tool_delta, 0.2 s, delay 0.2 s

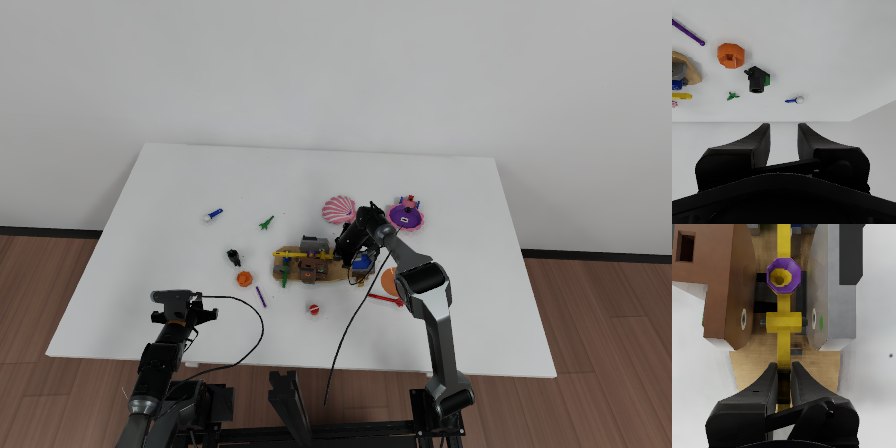R 31 986 567, -36 93 2, 3 -1 100, 10. L -334 877 375, -7 59 81, -100 -3 -7, 22. Camera 1053, 2 82 57, 100 -3 0

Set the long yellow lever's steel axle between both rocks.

R500502505500501500490 L500500500500500500501
